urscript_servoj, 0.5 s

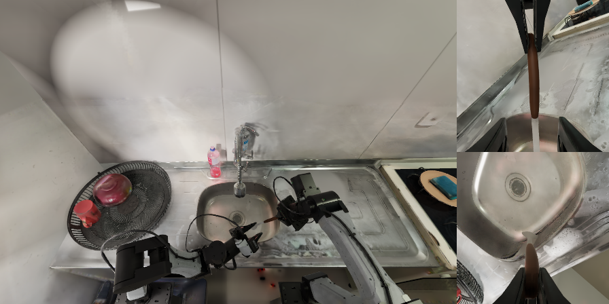R joints 13 68 67 -71 -17 68, 222 -209 323, 22 36 -91, -75 -53 -39, 11. L joints -72 107 36 71 -17 26, 188 -120 282, 56 -83 -1, -74 -50 -44, 39. Camera -59 -40 1013, 66 3 -75, 0 -100 -3
servoj([0.2254, 1.1905, 1.1751, -1.2435, -0.2999, 1.1919]) # right
rq_move(227) # right
servoj([-1.2610, 1.8647, 0.6218, 1.2355, -0.2886, 0.4570]) # left
rq_move(152) # left

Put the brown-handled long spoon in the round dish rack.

rq_move(255) # right
servoj([-1.2142, 2.0020, 0.7927, 1.1959, -0.2432, 0.4559]) # left
rq_move(150) # left
